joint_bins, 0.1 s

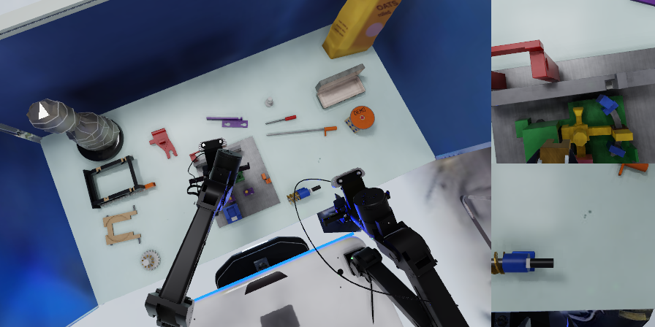R joints 9 55 60 -67 4 8, 221 -282 194, 47 -1 -88, -1 -100 0, 21. L joints -39 128 116 -56 -14 -30, 428 -6 98, 42 -5 -91, -14 -99 -1, 15. Camera 284 -35 968, 14 -6 -99, -37 -93 0

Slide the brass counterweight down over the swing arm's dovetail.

128 128 128 128 128 128 61 130 115 112 135 135 143 0
